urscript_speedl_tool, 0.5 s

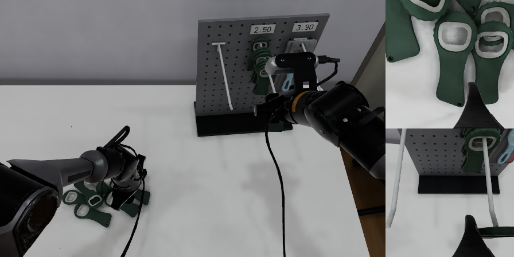R 185 514 383, -5 78 62, 100 -1 10, 45. L -152 794 312, -2 99 12, 39 -10 92, 42. Camera 844, 1 84 54, 100 -1 0

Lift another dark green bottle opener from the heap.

speedl(in_tool([0.022, 0.002, 0.038, 0.00, 0.03, 0.00]), a=5) # right
rq_move(174) # right
speedl(in_tool([-0.001, -0.003, 0.055, 0.02, 0.00, 0.01]), a=5) # left
rq_move(151) # left
